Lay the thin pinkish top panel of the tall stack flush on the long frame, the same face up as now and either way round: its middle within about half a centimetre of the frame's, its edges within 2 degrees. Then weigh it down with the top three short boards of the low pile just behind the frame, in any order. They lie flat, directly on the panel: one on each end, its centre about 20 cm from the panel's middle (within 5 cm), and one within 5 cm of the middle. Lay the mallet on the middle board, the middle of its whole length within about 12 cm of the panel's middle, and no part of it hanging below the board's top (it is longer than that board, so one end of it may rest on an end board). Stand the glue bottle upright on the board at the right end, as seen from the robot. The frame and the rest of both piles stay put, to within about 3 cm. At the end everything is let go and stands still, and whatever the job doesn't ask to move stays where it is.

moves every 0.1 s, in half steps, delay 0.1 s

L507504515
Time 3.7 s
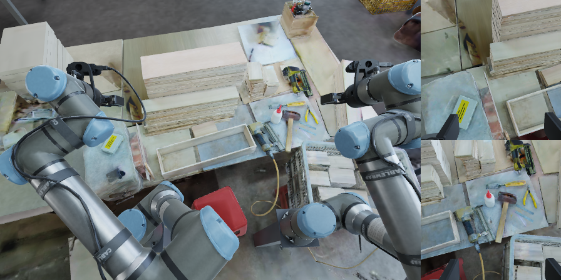C561 R610657380501588548600498502087 L409653375496587550600502505088

L515510532500500496500
L528520563499500492492
L536526580499500490492
L550532607497502490484
L557536620499502488491
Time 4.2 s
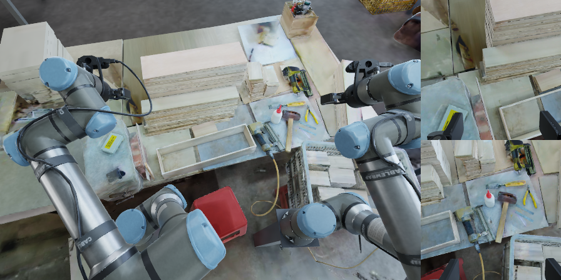C561 R610657380501588548600498502087 L414657386500587549600497505080

L561540633497502486484
L561540633499500486491
L561538635499502486484
L561540635499502486491
L561540635497502486484
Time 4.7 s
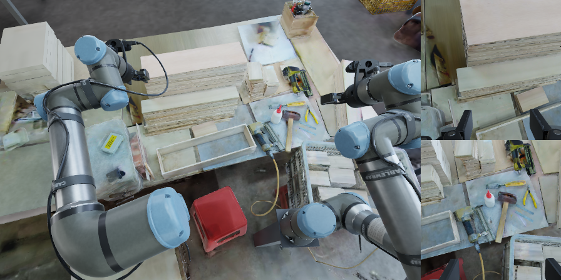C561 R610657380501588548600498502087 L428666416510587548599486504059

L563540635497500486491
L563540635497500486484
L563540635499502486491
L563542635499502486484
L563542635499502486491
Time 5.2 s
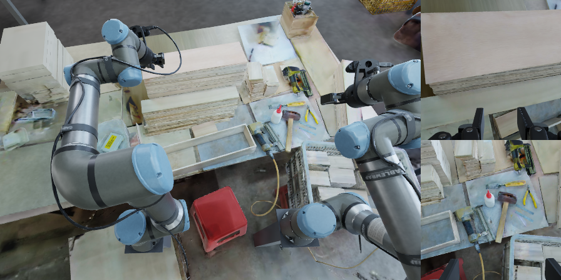C561 R610657380501588548600498502087 L442675446520586547597476503038

L563542635497500486484
L563540635497502486491
L563540635497502486483
L563542633497502486491
L560542626499500486485
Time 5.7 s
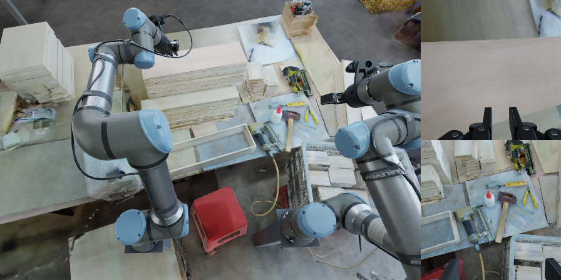C561 R610657380501588548600498502087 L457685480531584545593464502013

L557540620499500488493
L548536601499500490490
L540536584497502492495
L532544567499500494494
L528550565
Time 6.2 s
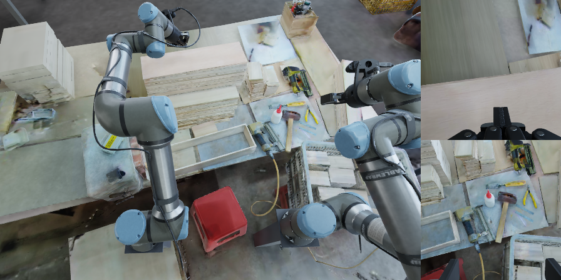C561 R610657380501588548600498502087 L467694503538581544590457502002

L525556557
L519556550
L513544533
L510530523
L505516511
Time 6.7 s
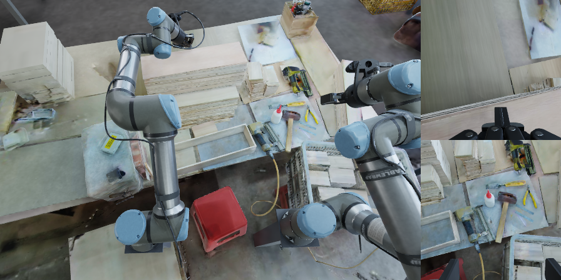C561 R610657380501588548600498502087 L471704512538581544590456503000

L503514506
L502510502
L502512502
L502508500
L502506500
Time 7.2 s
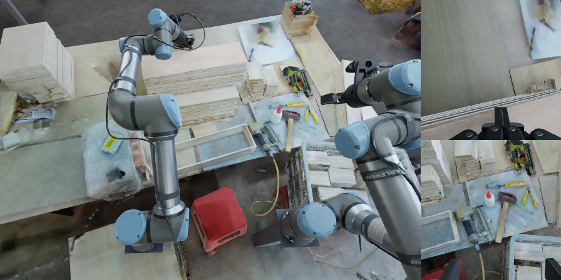C561 R610657380501588548600498502087 L471706513538581545590456503000

L502506500
L502504500
L502504500
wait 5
L500502500
L500504500
L500506500
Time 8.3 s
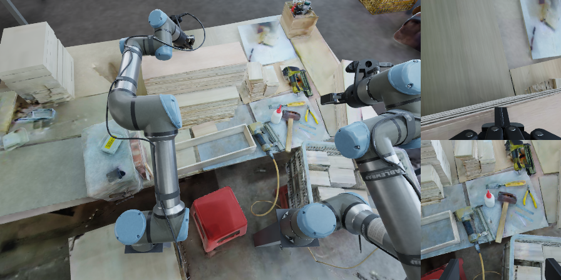C561 R610657380501588548600498502087 L471707513538581544590456503000

L500504500
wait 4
L500504500
L500506500
L500508500
L500508498
L500508498
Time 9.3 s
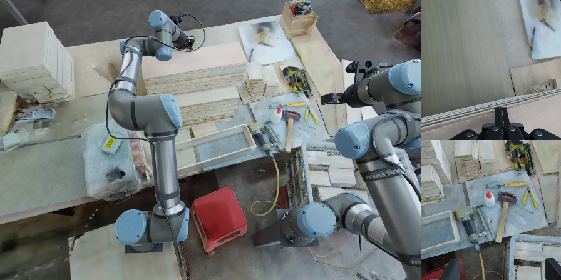C561 R610657380501588548600498502087 L471707513538581545590456502000

L500508498
L500508498
L500508498
L500508498
L500508498
L500508498
L500508498
L500500500
L498490504
L496490520
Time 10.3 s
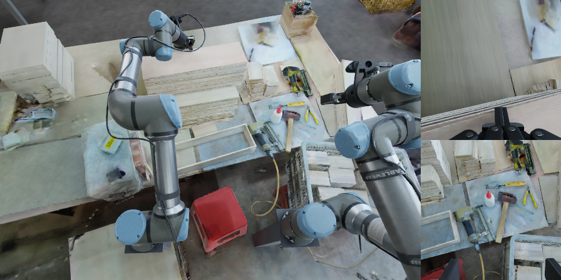C561 R610657380501588548600498502087 L471707513538581545590456503000

L492490535
L493496531
L494500520
L495502506
L496500504
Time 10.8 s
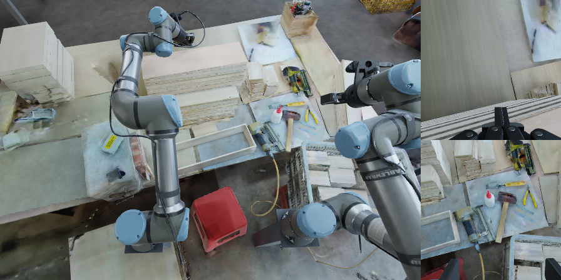C561 R610657380501588548600498502087 L471707518538581544590456503000

L496498500
L496494498
L498492496
L498490496
L498488496
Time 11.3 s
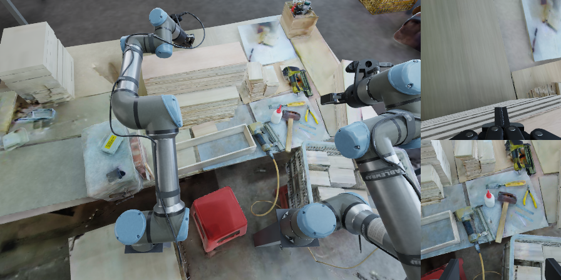C561 R610657380501588548600498502087 L471708518538581544590456503000

L498490496
L498490496
L498490496
L501490494
L501490494
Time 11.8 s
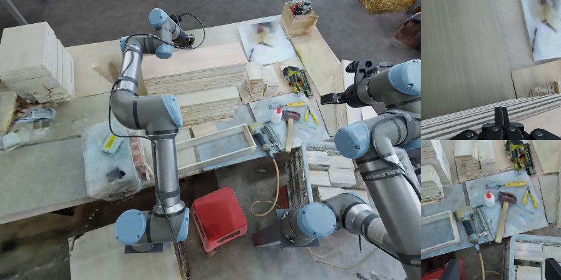C561 R610657380501588548600498502087 L471708517538581544590456503000

L500492496
L500492496
L501494494
L501494494
L501494494
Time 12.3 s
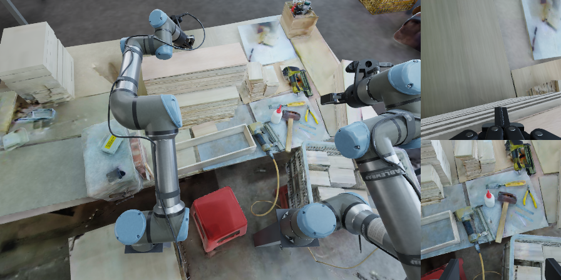C561 R610657380501588548600498502087 L471709515538581544590456503000

L500492496
L500492496
L502492496
L502492498
L500492498
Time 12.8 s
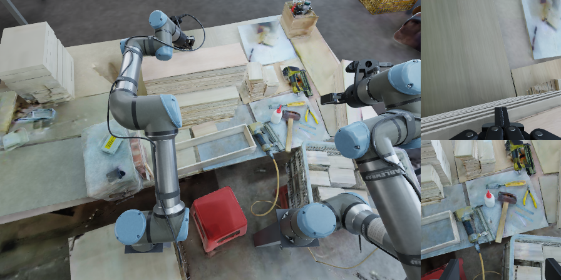C561 R610657380501588548600498502087 L471709515538581544590456503000

L500492500
L500492500
L500494500
L500494500
L500496500
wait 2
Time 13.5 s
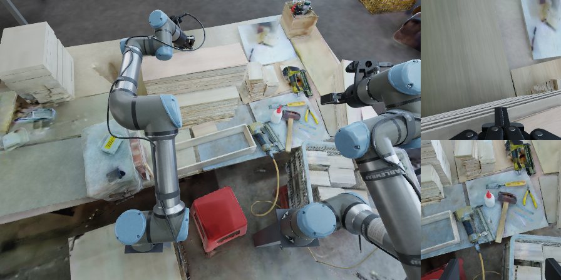C561 R610657380501588548600498502087 L471708514538581544590456503000

hold
hold
L500498500
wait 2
L500496498
L500496496
L500498496
L500502496
L500502496
L502502496
L502502496
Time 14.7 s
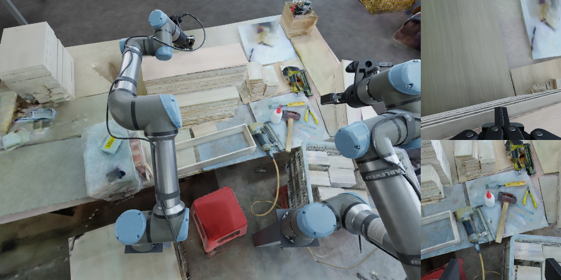C561 R610657380501588548600498502087 L471707513538581544590456503000

L502502496
hold
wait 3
L500498502
L497492506
L497492510
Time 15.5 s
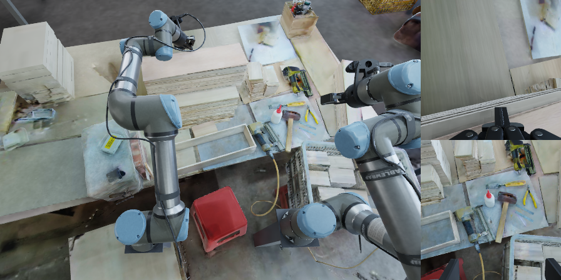C561 R610657380501588548600498502087 L472707513538581545590456503000

L497498510
L497506510
L495506510
L497510508
L498508504
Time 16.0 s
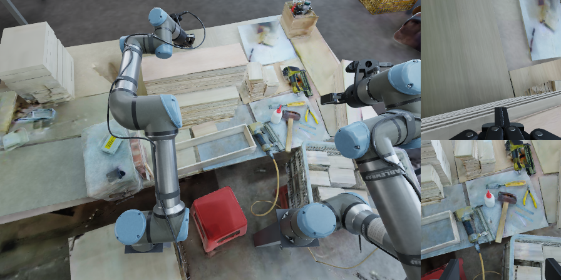C561 R610657380501588548600498502087 L471706515538581545590456503000

L498508500
L498506498
L498506496
L498500496
L498498496
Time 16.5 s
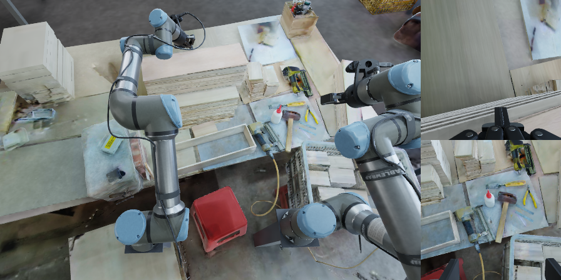C561 R610657380501588548600498502087 L471707515538581544590456503000

L499498494
L499498494
L501500494
hold
L500500496
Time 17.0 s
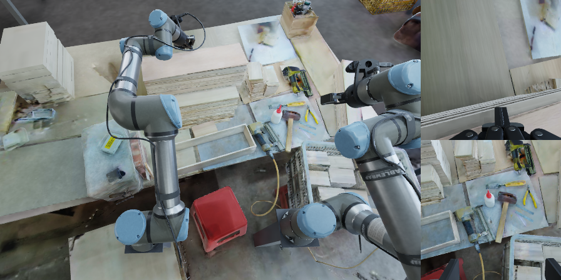C561 R610657380501588548600498502087 L472707513538581544590456503000

L500500496
L501502494
L500502496
L500504496
L500504498
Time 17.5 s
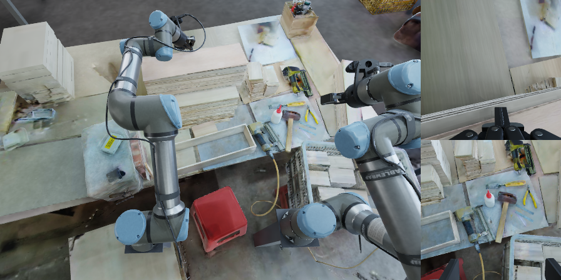C561 R610657380501588548600498502087 L472707512538581545590456503000

L500506498
L500504498
L500504498
L500504498
L500504500
L500504500
L500504500
L500504500
L500504500
L500504500
L500502502
L498500504
L497500508
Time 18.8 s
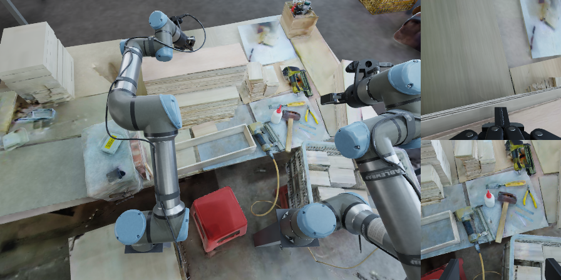C561 R610657380501588548600498502087 L472707512538581545590456503000

L497500510
L497500510
L497502508
L498502504
L498504502
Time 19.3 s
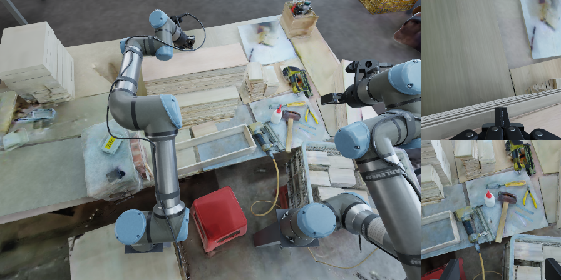C561 R610657380501588548600498502087 L472708514538581544590456503000

L498504502
L498504502
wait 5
L498500500
L498498500
hold
hold
L500498498
L500496498
L500498496
L500498496
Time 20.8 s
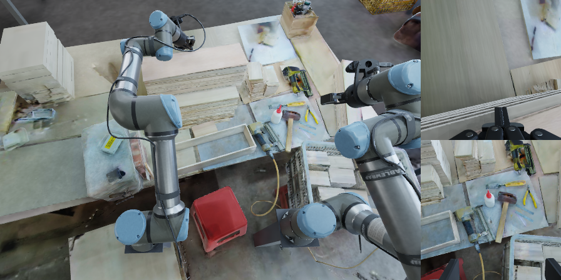C561 R610657380501588548600498502087 L471708514538581545590456503000

L500498496
hold
L500500498
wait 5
L500498498
L500496498
L500496496
L501496494
L501496492
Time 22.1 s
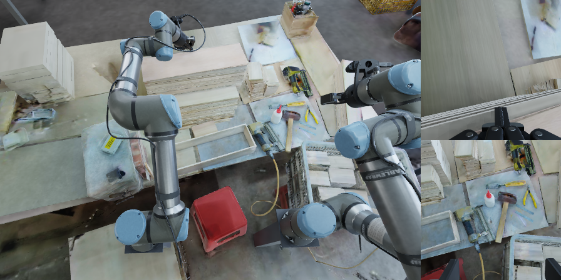C561 R610657380501588548600498502087 L472708513538581544590456503000

L501496492
L503496492
L503496492
L503498494
L502498496
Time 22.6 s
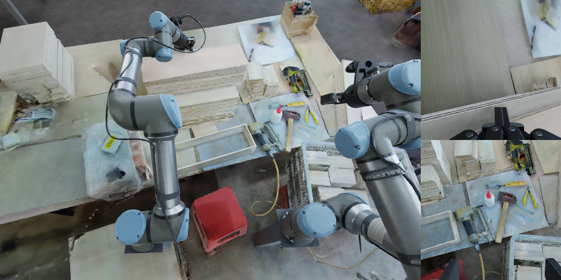C561 R610657380501588548600498502087 L472708512538581544590456503000

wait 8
L502496498
L502494498
L502492498
L502492500
L502492500
L502492500
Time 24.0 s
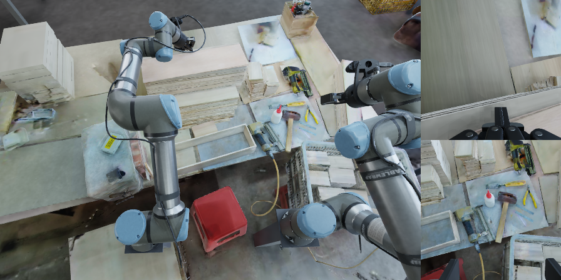C561 R610657380501588548600498502087 L472708512538581544590456503000

L502496500
L502496500
L502496500
L502496500
L500496500
L500496500
L500496500
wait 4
L500502500
L500504498
L500506498
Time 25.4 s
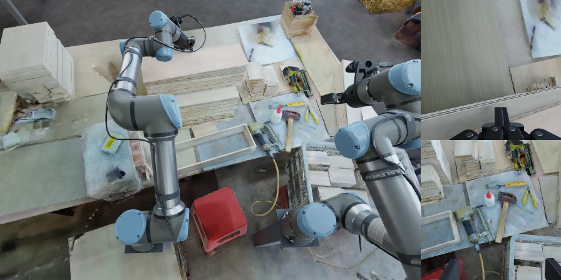C561 R610657380501588548600498502087 L472707512538581545590456503000

L500504498
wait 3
L500504498
L500504498
hold
L500500498
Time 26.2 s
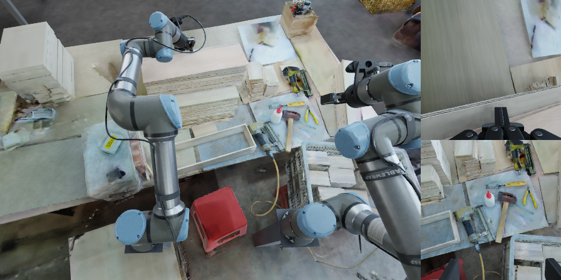C561 R610657380501588548600498502087 L472708511538581544590456503000

L500500496
L500500496
L502500496
L502500496
L502500496
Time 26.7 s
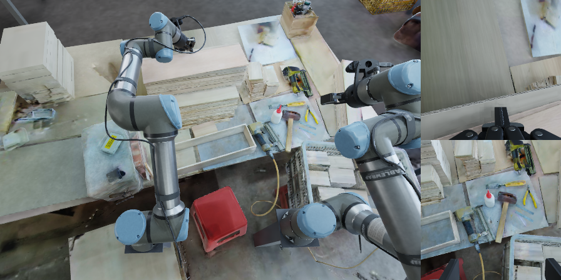C561 R610657380501588548600498502087 L472708511538581544590456503000

hold
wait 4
L500500498
L500500496
L501500494
L501500494
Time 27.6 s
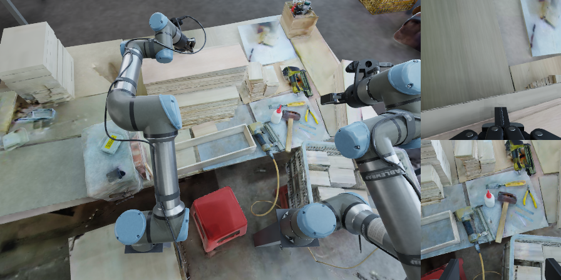C561 R610657380501588548600498502087 L472708510538581544590456503000

L501500494
L503500494
L503500494
L503500494
hold
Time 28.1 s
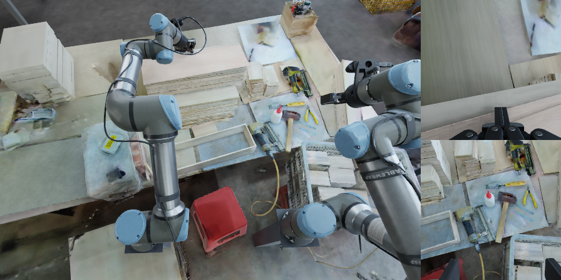C561 R610657380501588548600498502087 L473708509538581544590456503000

L500500498
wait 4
L500500498
L500500496
L501500494
L501500494
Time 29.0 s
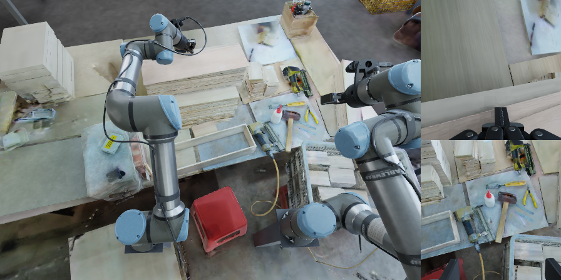C561 R610657380501588548600498502087 L473708508538581544590456503000

L501500494
L503500494
L503500494
L503500494
L501500494
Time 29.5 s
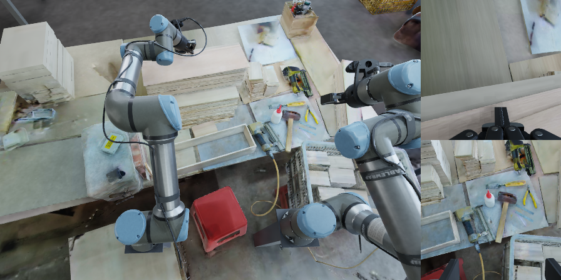C561 R610657380501588548600498502087 L473708506538581544590456503000

L501500494
L503500494
L502500496
L502500496
hold
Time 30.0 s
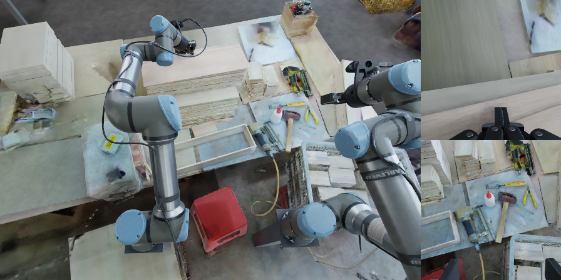C561 R610657380501588548600498502087 L473708505538581544590456503000

hold
hold
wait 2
L498482500
L496464500
L495444485517514512500
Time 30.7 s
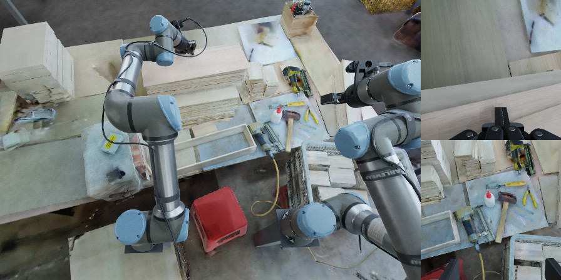C561 R610657380501588548600498502087 L473707505538581544590456503000

L497438470536526524500
L501448446559542538514
L508462435568548545506
L511470429575554552509
L511470429575554552500
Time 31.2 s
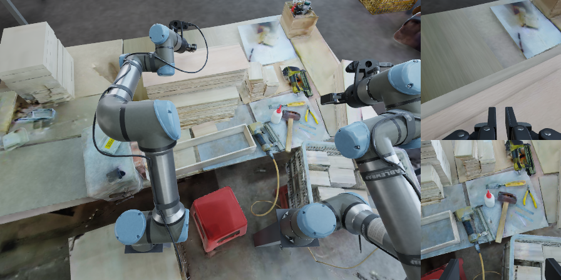C561 R610657380501588548600498502087 L474695494534567566592491462007

L511476427575552556507
L512480423575548558500
L510494421574540564508
L510500419574534566500
L510516419573524572508
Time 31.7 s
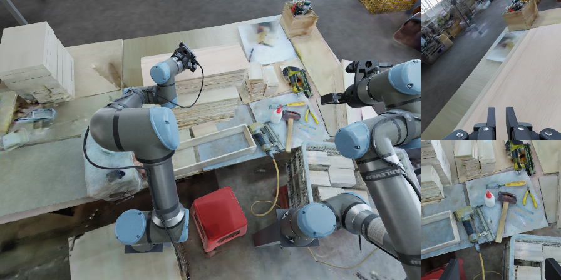C561 R610657380501588548600498502087 L477691478536541584566552446016

L512526417573518574500
L511538425566512569507
L511540433560510560500
L509560453549508549500
L505578468542506544500
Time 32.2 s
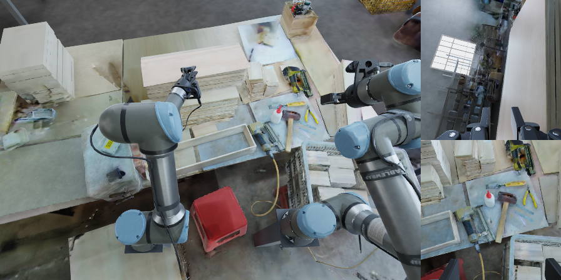C561 R610657380501588548600498502087 L480698459534508594515598487025

L501574486527504531500
L498558496518502520500
L498528502507502507500
L498514504
L498502502
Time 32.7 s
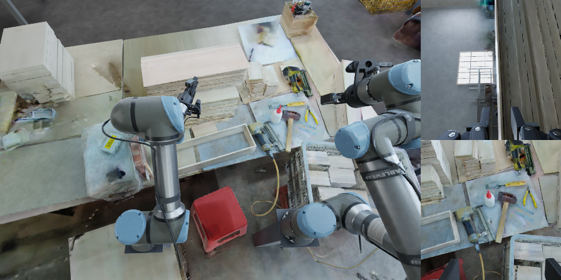C561 R610657380501588548600498502087 L480709457536500593500600500025

hold
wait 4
L503502512
L508502523
L513502533500500500495
L515502534500500500495
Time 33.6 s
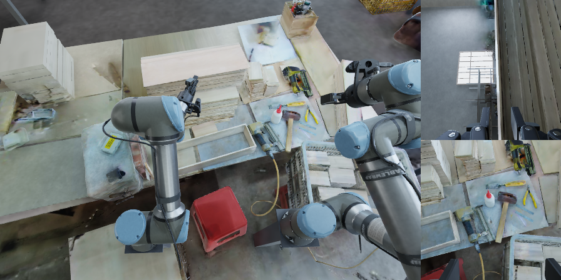C561 R610657380501588548600498502087 L481709460535500593500600500025

L513502531500500500492
L513502527
L508500517500500500480
L505500507500500500483
L502500500500500500484
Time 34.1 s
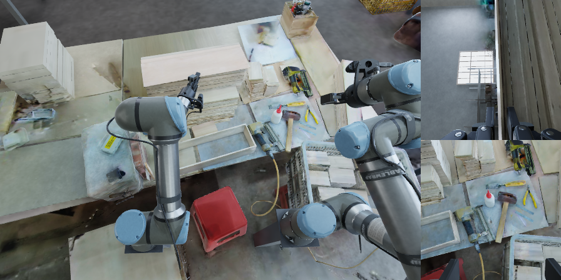C561 R610657380501588548600498502087 L483709466535500594500600500010

hold
L504484496
L505470490
L505458488
L503458488
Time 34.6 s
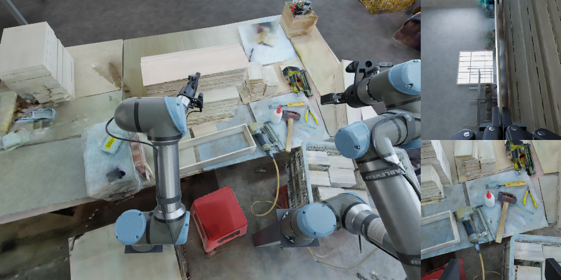C561 R610657380501588548600498502087 L483706465535500594500600500004

L503472492
L503486494
hold
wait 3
R496512502498508504500 L503498486
R494524501497518508500 L507498473
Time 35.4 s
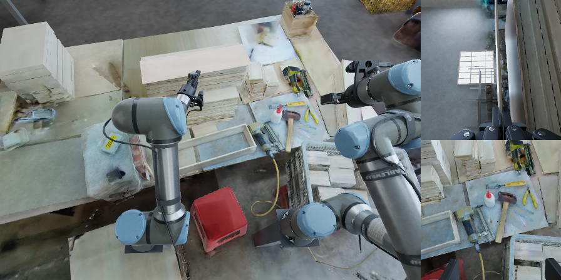C561 R610657380501588548600498501087 L484702464535500594500600500004

R488546503492534515492 L511498445
R483558504490544519492 L515498429500498500496
R477576506488558525485 L520500399
R473586507487566527492 L526500382500496500497
R471596507487574529485 L527504364
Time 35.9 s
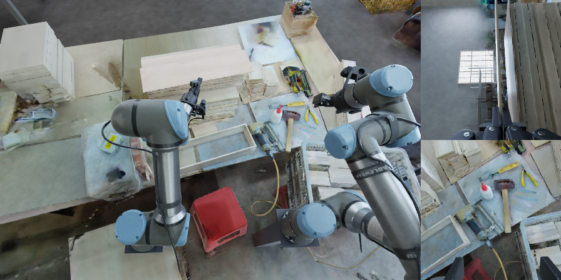C561 R607669381503591541595511469076 L487702448534500594500600500004

R471600509485576529491 L530506362500496500496
R469602507485578529484 L527534368
R469604507485578527490 L526556376500496500497
R469602507486580525483 L522594396
R469604507484580525490 L519610409
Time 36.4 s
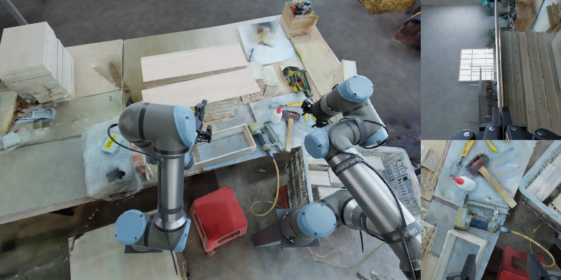C561 R600691383503596529555522420056 L493709418532499595501600501004

R469602507484580525484 L516626423498498502496
R469602507484580523491 L515626425
R471602507484582521484 L517628425498496500496
R469602507484582519491 L515626425
R469604507484580517483 L515626425
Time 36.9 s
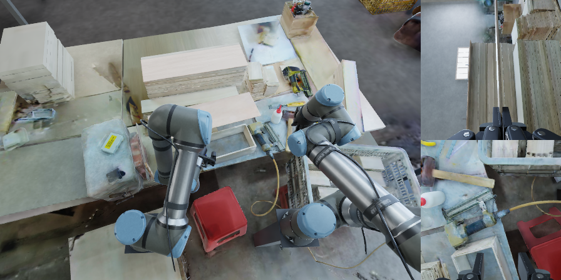C561 R593715385500599515491515402035 L497736400530500595500600500004

R469602507482580516491 L515626425500498502497
R469602505481582514484 L515618429
R469602505481582514491 L515610433
R471598505481578512485 L509598447
R473592507481574512492 L511592453
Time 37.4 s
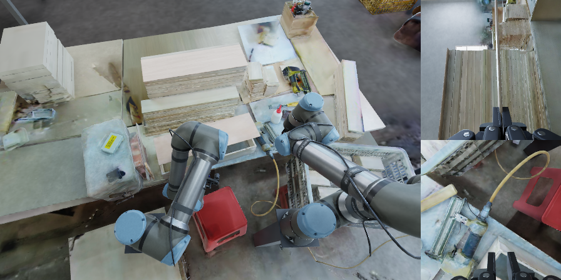C561 R586738386494600503432498426015 L500762384529500596500600500004

R477578506483564508488 L508584465
R480570504485556507494 L507580469
R486552503489540505493 L502562480
R488538501491530505500 L501546486
R496518500496514504500 L501522494
